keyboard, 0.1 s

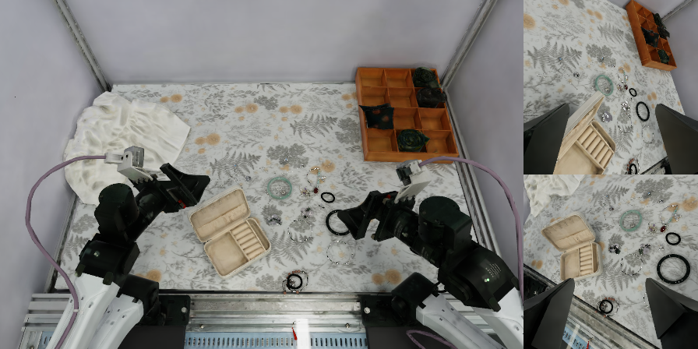R 180 708 332, -55 35 76, 81 44 38, 77. L -176 727 416, 45 20 87, 73 -64 -23, 92. Camera 971, -2 86 51, 100 2 0

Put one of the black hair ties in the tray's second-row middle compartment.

R> a3 f9 s2 k2 e1 l2 x10
